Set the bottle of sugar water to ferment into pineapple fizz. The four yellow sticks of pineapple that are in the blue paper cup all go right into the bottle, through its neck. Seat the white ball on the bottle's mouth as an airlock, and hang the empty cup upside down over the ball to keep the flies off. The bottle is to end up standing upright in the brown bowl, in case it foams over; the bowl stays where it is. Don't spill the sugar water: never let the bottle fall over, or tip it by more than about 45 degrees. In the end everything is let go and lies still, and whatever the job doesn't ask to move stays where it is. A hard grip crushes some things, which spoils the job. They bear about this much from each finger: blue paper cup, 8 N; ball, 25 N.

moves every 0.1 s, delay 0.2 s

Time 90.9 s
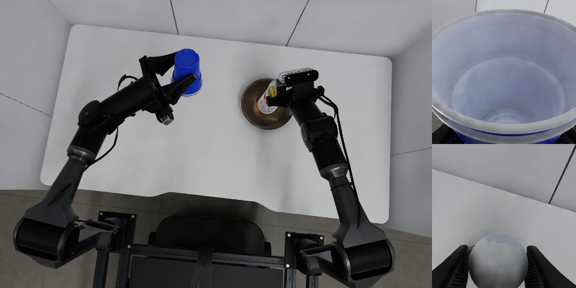C581 R546691325483563576598500522040 L484646315585477547457522588055

R501484478
R507474469500501501500
R513467464501502501500
R534470483506508502500
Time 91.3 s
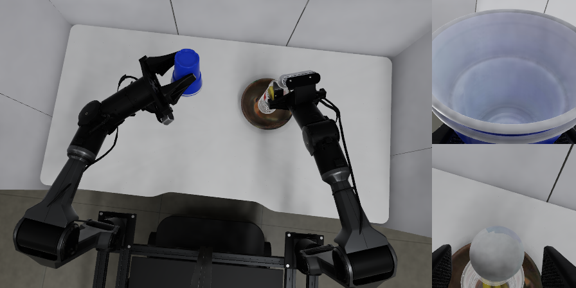C581 R547689322484563576598499521058 L484646315585477547457522588055

R555474503511514503500
R571478517515518502500
R576477522519519502500
R578475518520519501500
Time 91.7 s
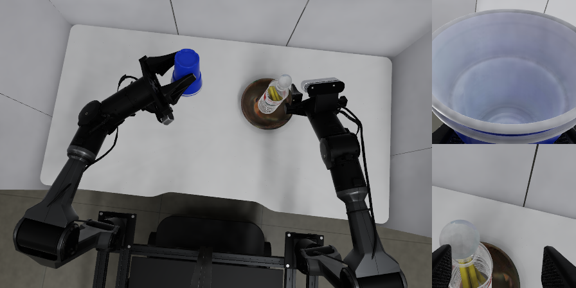C581 R559680319491556582599499512058 L484646315585477547457522588055

R579476514520519500500
R580478507519519499500
R580479502518518498500
R570481497516516497500
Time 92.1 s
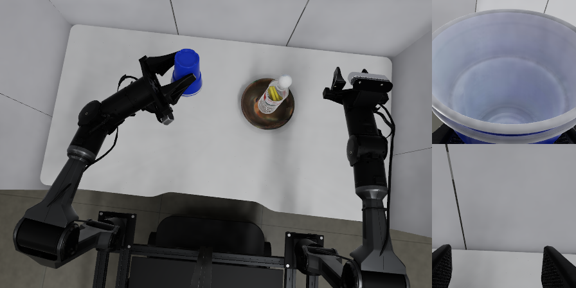C581 R589672325513534593599500486058 L484646315585477547457522588055

R560484494514513497500
R535490495508508498500
R516495498504504499500
R504498500
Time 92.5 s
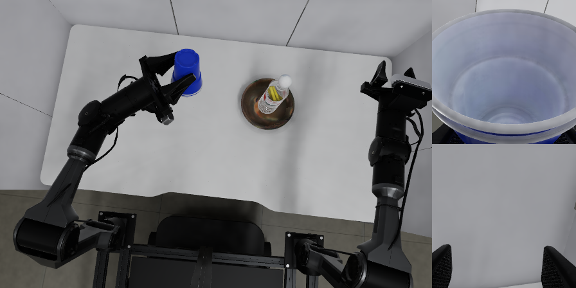C581 R611667325529519594596501471058 L484646315585477547457522588055

hold
hold
hold
hold
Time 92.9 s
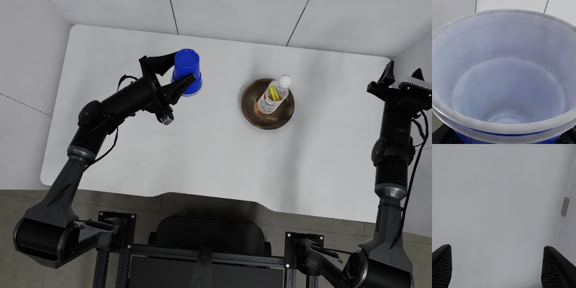C581 R612666324530518594595500470058 L484646315585477547457522588055

L516499510502503499500
L532497520503506499500
L553499530505508499500
L566503533505510499500
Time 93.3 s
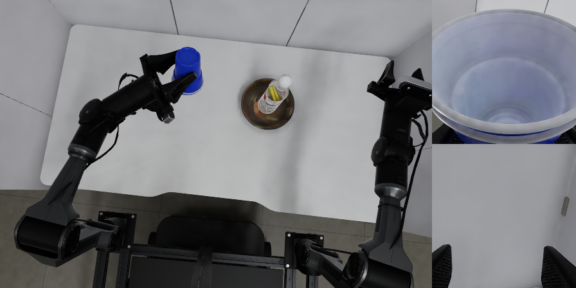C581 R612666324530518594595501470058 L486645317586477546459521589055

L573511530505510499500
L576517526505510499500
L577523516505510498500
L577527509504509498500
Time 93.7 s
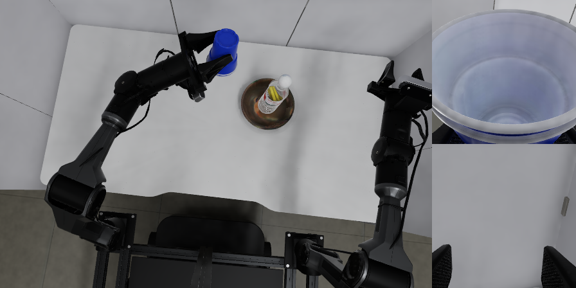C581 R612666324530518594595501470058 L510647329591472532471515595055

L576531499504509498500
L574534493504509498500
L563532487504508497500
L554530485503507498500
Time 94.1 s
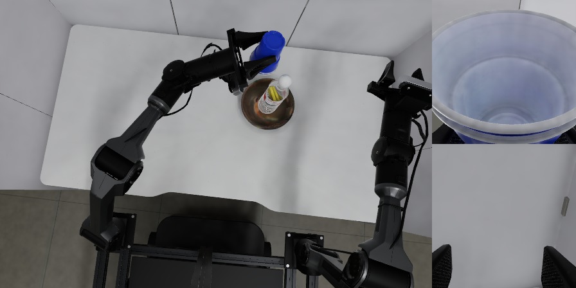C581 R612666324530518594595501470058 L533656331593470521482511598055

L532519490502503498500
L515508495
L504501500
L501497502
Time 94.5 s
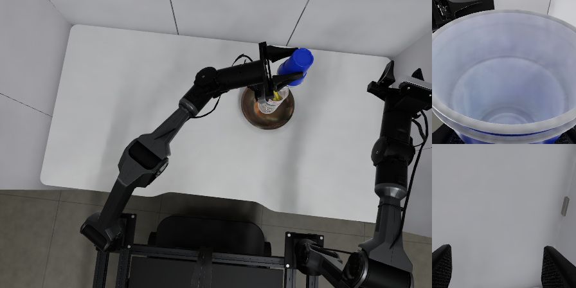C581 R612666324530518594595501470058 L549666326594468513490509599055

L501498501
hold
hold
hold
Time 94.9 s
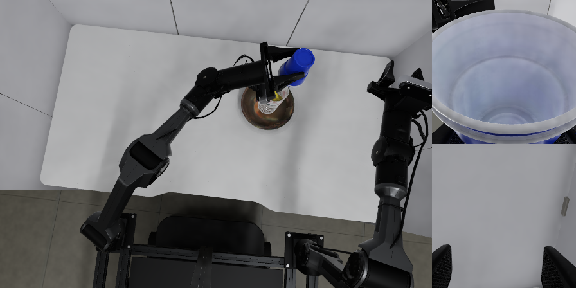C581 R612666324530518594595501470058 L549665326593467513489508599055

hold
hold
hold
hold
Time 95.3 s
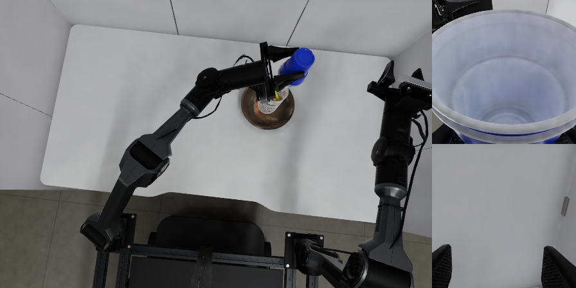C581 R612666324530518594595501470058 L550666327593467513489508599055

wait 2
L494506501500504499500
L489511502501508497500
L488517499502510496500
L488522499503510496500
L491525498504508498500
L493525497504506499500
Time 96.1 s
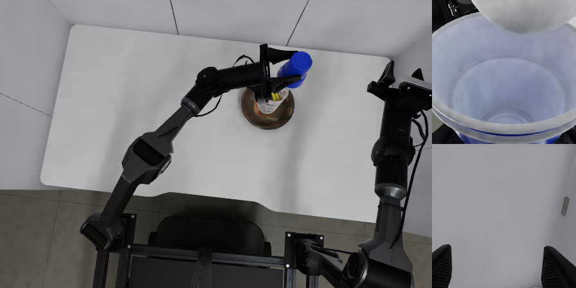C581 R612666324530518594595501470058 L549669326593463506496507600055

L496525498503504502500
L498525499501502505500
L498526501500501506500
L497526501499501506500
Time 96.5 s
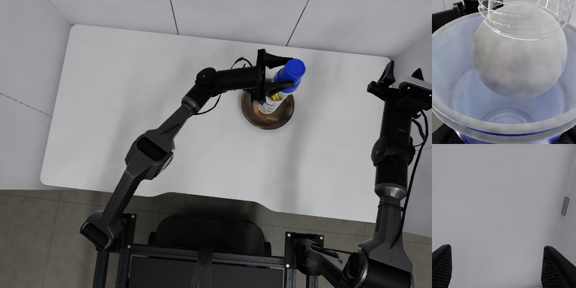C581 R612666324530518594595501470058 L548677325593462500503506600055

L496523500500501505500
L495522500500501504500
L495515500500501503500
L495508500
